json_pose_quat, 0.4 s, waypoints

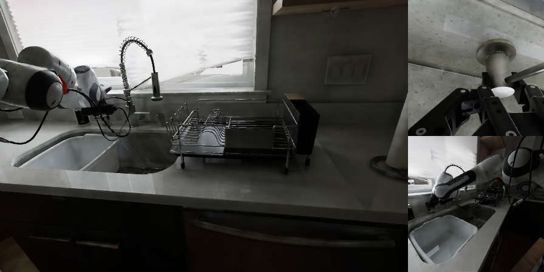R 707 547 49, 39 44 -81, -75 66 0, 31. Camera 94 -605 413, 73 56 -40, 59 -81 -5
{"arm": {"position": [0.707, 0.547, 0.049], "rotation": [0.281, -0.390, 0.868, 0.126], "gripper": 0.031}}

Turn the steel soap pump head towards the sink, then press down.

{"arm": {"position": [0.705, 0.546, 0.051], "rotation": [0.283, -0.396, 0.864, 0.130], "gripper": 0.000}}
